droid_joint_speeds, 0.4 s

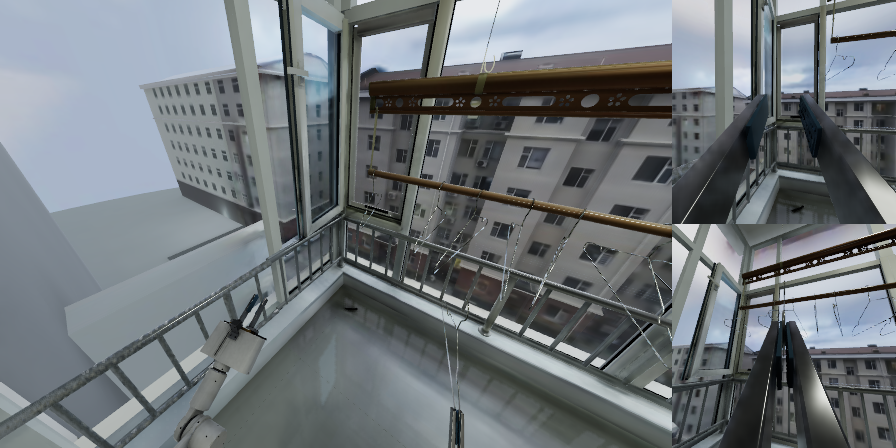R joints -104 90 43 -48 37 -113 -44, 245 -250 -81, 73 -22 65, -31 -95 3, 2. L joints -81 -95 111 -77 7 -43 1, 541 243 -75, 85 -34 40, -38 -93 0, 28. Torso joints 46. Base. Camera 49 -1 470, 88 0 -47, 0 -100 0

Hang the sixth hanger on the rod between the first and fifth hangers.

[0.15, 0.18, 0.04, 0.15, -0.05, 0.07, -0.02, 1.00, 0.00, 0.00, 0.00, 0.00, 0.00, 0.00, 0.00, 0.70, 0.000, 0.001, 0.001, 0.000]
